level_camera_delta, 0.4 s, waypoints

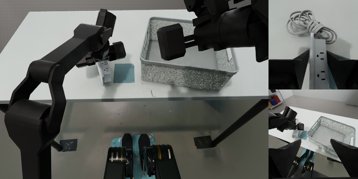R 118 245 329, -27 64 72, 93 0 35, 84. L -144 472 493, -21 82 53, 94 3 33, 37. Camera 524, 0 81 58, 100 0 0

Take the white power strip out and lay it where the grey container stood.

R500500500500500500501 L490507519501500500483
